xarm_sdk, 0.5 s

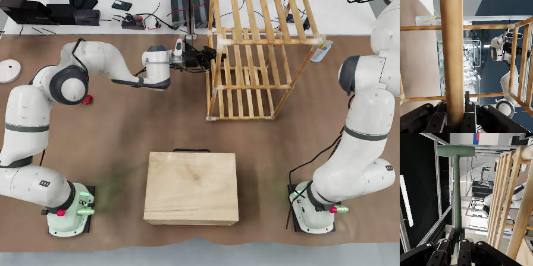R 602 -451 633, -23 96 15, 7 17 -98, 12. L 561 -140 291, -3 -100 9, -1 9 100, 19. Camera -205 -8 1160, 42 -2 -91, -2 -100 2
right.set_servo_cartesian([601.8, -451.5, 632.9, -81.6, -6.3, 12.7])
right.set_gripper_position(112)
left.set_servo_cartesian([560.6, -140.3, 290.7, 84.9, -0.8, -1.8])
left.set_gripper_position(186)

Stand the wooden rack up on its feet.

right.set_servo_cartesian([601.9, -451.3, 632.8, -81.6, -6.4, 12.7])
right.set_gripper_position(1)
left.set_servo_cartesian([560.3, -140.7, 285.5, 85.1, -0.1, -1.8])
left.set_gripper_position(496)
